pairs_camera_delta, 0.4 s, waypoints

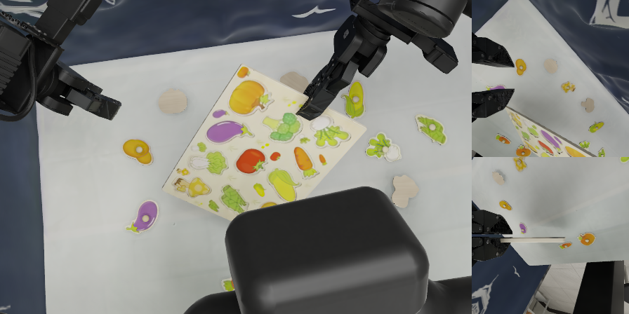R 108 -68 896, -49 64 59, -8 63 -77, 6. L -197 -83 873, 29 10 95, 78 55 -30, 35. Camera 1139, 0 -21 -98

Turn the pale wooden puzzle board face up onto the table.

R: position x=-5 y=-14 z=-11 rotation rx=+7.4 ry=+1.3 rz=-10.0 grip=-6 | L: position x=+35 y=-9 z=-32 rotation rx=+1.5 ry=+3.2 rz=+4.5 grip=+1
